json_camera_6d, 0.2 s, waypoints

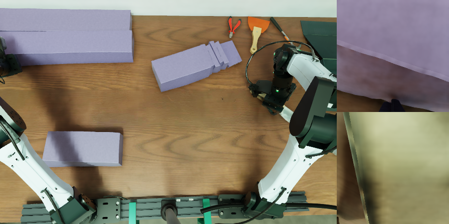R 405 -25 835, 29 55 78, 60 -74 30, 71. L -577 -174 840, -20 -24 95, 95 -29 12, 0. Camera 785, 4 -32 -95
{"right": {"position": [0.405, -0.025, 0.835], "rotation": [-0.743, -0.383, 0.549, 0.601, -0.743, 0.296], "gripper": 0.071}, "left": {"position": [-0.577, -0.174, 0.840], "rotation": [-0.243, -0.927, -0.285, 0.950, -0.287, 0.124], "gripper": 0.000}}

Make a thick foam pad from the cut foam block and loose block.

{"right": {"position": [0.405, -0.025, 0.835], "rotation": [-0.743, -0.386, 0.547, 0.601, -0.744, 0.292], "gripper": 0.031}, "left": {"position": [-0.577, -0.174, 0.840], "rotation": [-0.242, -0.928, -0.284, 0.950, -0.286, 0.124], "gripper": 0.000}}
